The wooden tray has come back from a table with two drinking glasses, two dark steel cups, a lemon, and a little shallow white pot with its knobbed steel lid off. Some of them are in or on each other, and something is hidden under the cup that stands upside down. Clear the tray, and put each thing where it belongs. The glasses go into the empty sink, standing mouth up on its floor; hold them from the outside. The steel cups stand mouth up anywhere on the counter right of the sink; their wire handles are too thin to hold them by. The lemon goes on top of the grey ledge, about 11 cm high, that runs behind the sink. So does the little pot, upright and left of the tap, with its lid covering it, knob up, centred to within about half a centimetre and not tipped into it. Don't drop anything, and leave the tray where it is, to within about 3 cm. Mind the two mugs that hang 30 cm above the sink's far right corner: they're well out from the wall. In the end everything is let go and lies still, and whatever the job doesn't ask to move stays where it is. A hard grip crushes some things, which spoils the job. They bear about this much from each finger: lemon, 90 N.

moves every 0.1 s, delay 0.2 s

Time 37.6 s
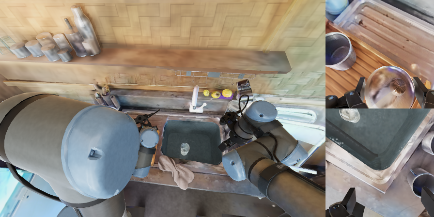C555 R574675311500600500589500545088 L463694343476584549589500545067

L505460535499507500490
L507467558498511499490
L509477568498513499490
L509490578498516499490
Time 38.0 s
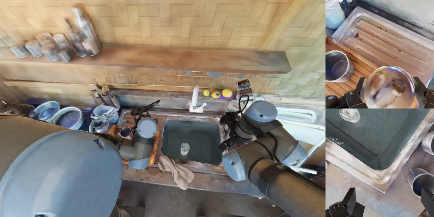C555 R574675311500600500589500545088 L464682351478584549592500540067

L510496577498517500490
L509503578499518500490
L509506577500519500490
L509512577501518500490
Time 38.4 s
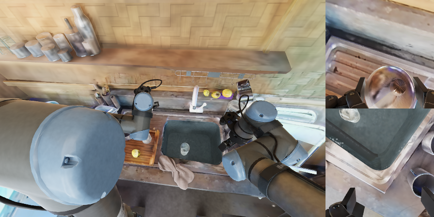C555 R574675311500600500589500545088 L467678378489585551598500521067

L509516577502517500490
L508525569502514500490
L506531562502512500490
L504532541501506501490
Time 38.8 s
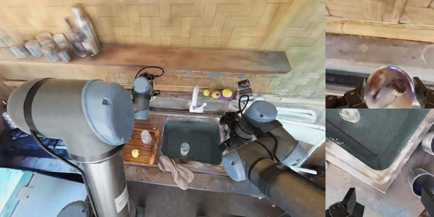C555 R574675311500600500589500545088 L471682406501584554600500499067

L502529527500503501490
L501517509
L500508505
hold
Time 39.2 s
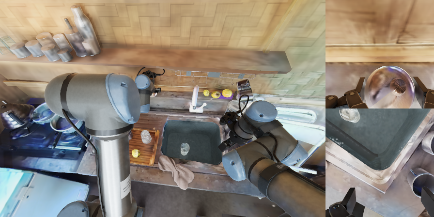C555 R574675311500600500589500545088 L472692421505584554600500491067

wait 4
L500502501501500499490
L500502501
L500503500
L500503499
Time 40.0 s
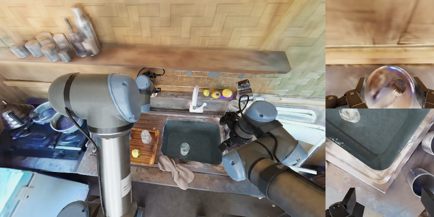C555 R574675311500600500589500545088 L472693422505584554600500490067

L500503499
L500502500
L500502500
L500502500
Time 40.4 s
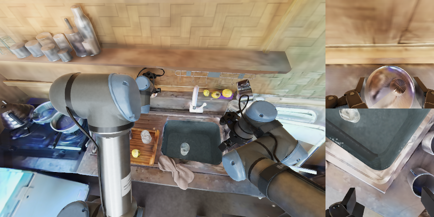C555 R574675311500600500589500545088 L472694422506583555600500490067

L500502500
L500502500
L500502500
L500502500
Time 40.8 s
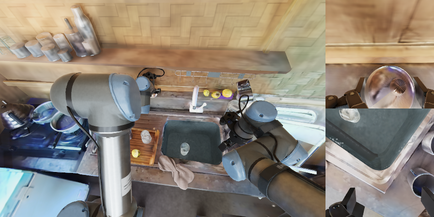C555 R574675311500600500589500545088 L472695422506584555600500490067

L500503500
L500500500
hold
L500499499
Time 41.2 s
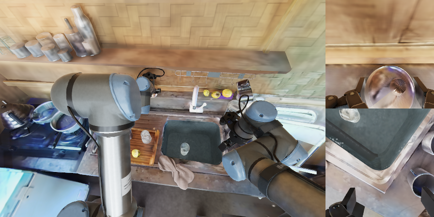C555 R574675311500600500589500545088 L472695422506583555600500490067

L500498499
L500497500
L500498500
L500498501
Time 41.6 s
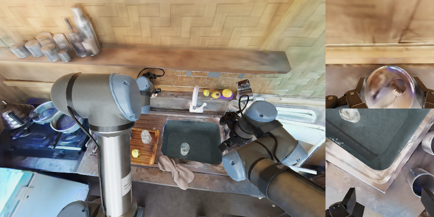C555 R574675311500600500589500545088 L472695422506583555600500490067

L500498501
L500498501
L500498500
L500498500
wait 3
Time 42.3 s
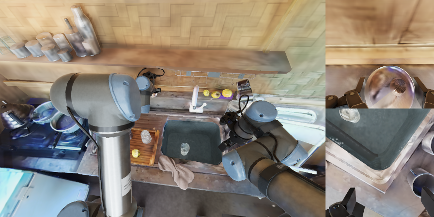C555 R574675311500600500589500545088 L472694422506583555600500490067

L500500500501500500520
L500499500501500500520
L500499500500500500520
L500500499499500500515
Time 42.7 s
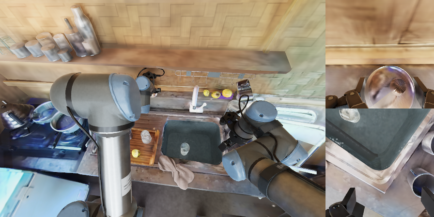C555 R574675311500600500589500545088 L472694422506583555600500490070

L500489496
L499478494
L497466475498510506500
L496462460495520513500
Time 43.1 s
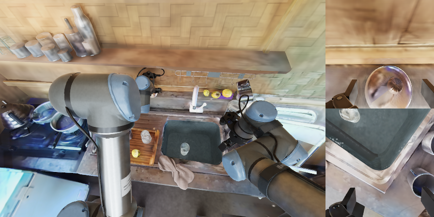C555 R574675311500600500589500545088 L472692421506583555600500490087

L494467442492533520500
L494476436490538522500
L493487433489545522500
L493490435488547521500
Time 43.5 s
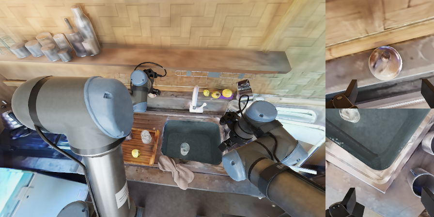C555 R574675311500600500589500545088 L471680406505588547592514463087

L494495437488549519500
L494497437488549518500
L494501438488551515500
L494504437487551513500
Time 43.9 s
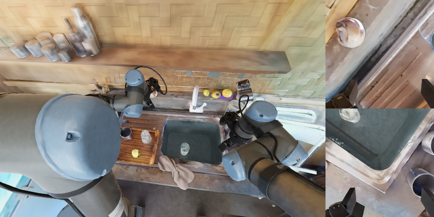C555 R574675311500600500589500545088 L468677382504595530550524417087

L494509435487551510500
L494512433487549508500
L494522438489543505500
L494530444490537503500
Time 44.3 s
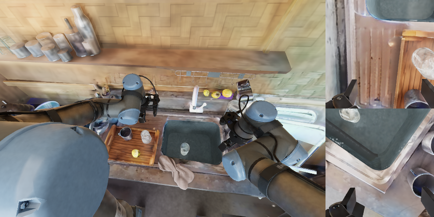C555 R574675311500600500589500545088 L466678362502599514494514401087

L496534464494523502500
L498531482497513501500
L499519497499504500500
L500510499
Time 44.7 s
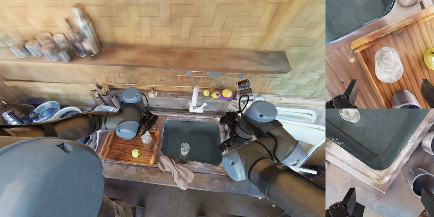C555 R574675311500600500589500545088 L464688341501600500447501415087

hold
hold
hold
hold
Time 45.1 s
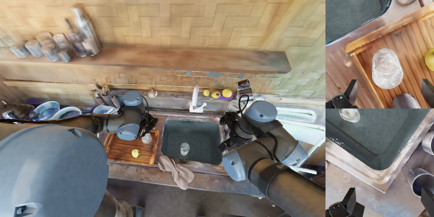C555 R574675311500600500589500545088 L464692341501600499445500417087

L501509500501500500493
L502518499501500501493
L502528498501500501493
L500531498
L499529498
L499526498
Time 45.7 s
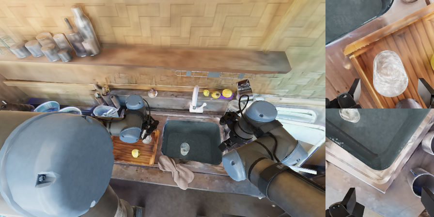C555 R574675311500600500589500545088 L465698341500600501445501417080

L500515499
L500507499
hold
hold
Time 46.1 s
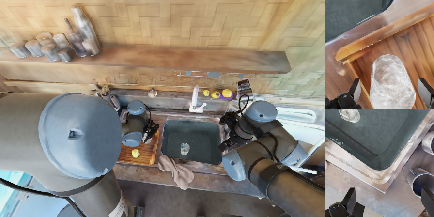C555 R574675311500600500589500545088 L465706341500600501445501417080

L500499499500500500460
L500499499500500500460
L500499499500500500460
L500499500500500500460
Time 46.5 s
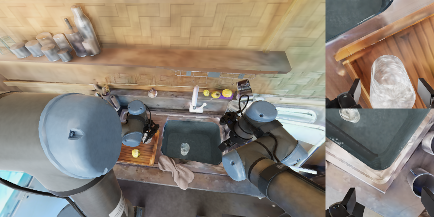C555 R574675311500600500589500545088 L465706341500600501445501417072

L500500500500500500460
L500500500500500500460
L500500500500500500460
hold
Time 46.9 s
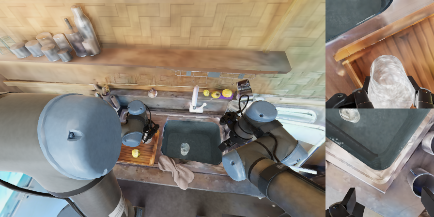C555 R574675311500600500589500545088 L465706340500600501445501417052

R491499505504504503494 L500488500
R482499511508508506494 L500477500498501499490
R472498521516516512494 L504465500487506493490
R469498528521521517500 L509462500476512487490
R467497532523526524500 L515463501468515480490
